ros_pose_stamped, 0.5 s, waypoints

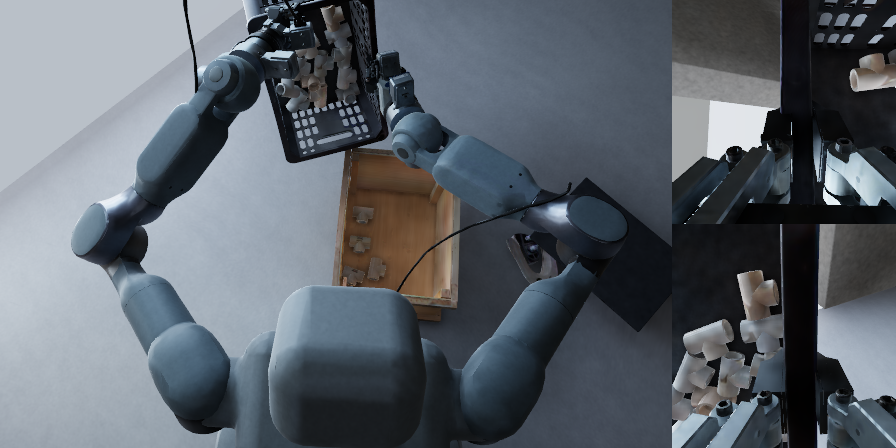R 747 -32 543, 89 30 -35, 33 -94 4, 14. L 762 118 677, 88 -33 -34, -41 -17 -90, 11. Camera -13 6 1585, 32 2 -95, 5 -100 -1
right_pose: {position: {x: 0.7466, y: -0.0324, z: 0.5431}, orientation: {x: -0.808, y: -0.149, z: -0.565, w: 0.082}}
right_gripper: {position: 0.0142}
left_pose: {position: {x: 0.7618, y: 0.1185, z: 0.6768}, orientation: {x: -0.564, y: 0.594, z: -0.515, w: 0.252}}
left_gripper: {position: 0.0106}

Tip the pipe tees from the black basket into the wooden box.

right_pose: {position: {x: 0.7508, y: -0.0459, z: 0.5559}, orientation: {x: -0.794, y: -0.150, z: -0.585, w: 0.066}}
right_gripper: {position: 0.0000}
left_pose: {position: {x: 0.7576, y: 0.1064, z: 0.6885}, orientation: {x: -0.551, y: 0.583, z: -0.541, w: 0.255}}
left_gripper: {position: 0.0000}
